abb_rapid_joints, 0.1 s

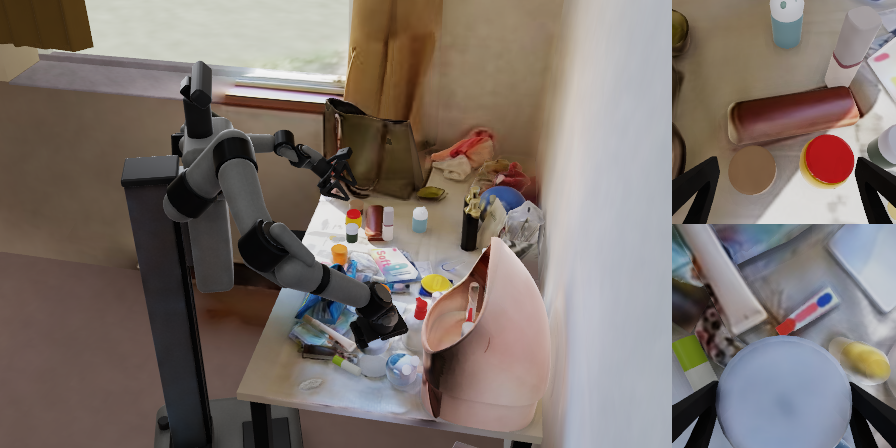R joints -47 68 -70 -89 1 -18 -55, 357 -261 69, -13 39 -91, 95 32 1, 78. L joints 46 62 45 -131 48 32 -26, 391 358 106, 73 -31 -61, -40 -92 -1, 87. Camera 97 -1530 1287, 11 82 -56, 99 -13 0
T_ROB_R: MoveAbsJ [-46.8,67.6,-69.7,-89.2,1.5,-17.8,-55.2], vmax, fine, tool0;
T_ROB_R: g_MoveTo 78.4;
T_ROB_L: MoveAbsJ [45.8,61.7,45.3,-131.2,47.8,31.6,-26.3], vmax, fine, tool0;
T_ROB_L: g_MoveTo 87.4;

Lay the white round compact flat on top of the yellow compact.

T_ROB_R: MoveAbsJ [-48.1,68.9,-70.8,-91.5,2.4,-16.7,-55.9], vmax, fine, tool0;
T_ROB_R: g_MoveTo 68.8;
T_ROB_L: MoveAbsJ [44.9,62.3,45.7,-131.4,46.9,33.3,-28.8], vmax, fine, tool0;
T_ROB_L: g_MoveTo 88.1;
